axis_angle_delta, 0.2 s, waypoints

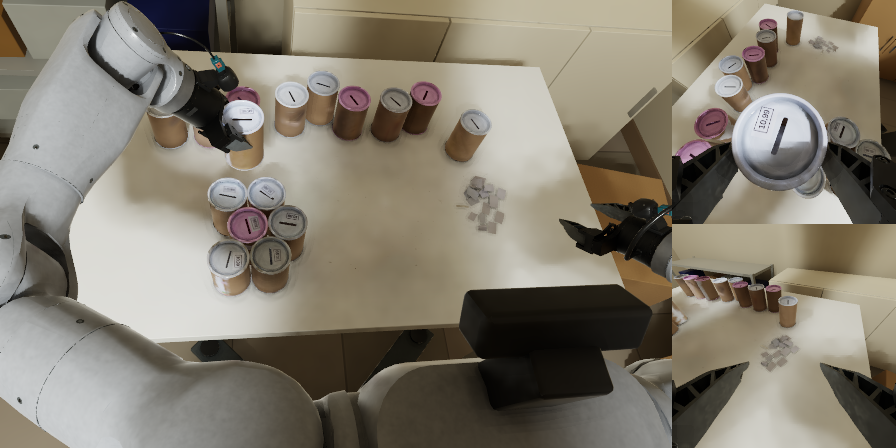R 360 -401 184, 75 31 -58, 38 -93 -1, 82. L 512 214 212, 20 -54 -82, -94 -35 1, 70. Camera 2 179 856, 45 -16 -88, -9 -99 14

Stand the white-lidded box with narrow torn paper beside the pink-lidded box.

right gripper: 8.3
left position: -5.5 5.5 0.5; rotation: 0.07 0.00 -1.00 6.5; gripper: 5.9
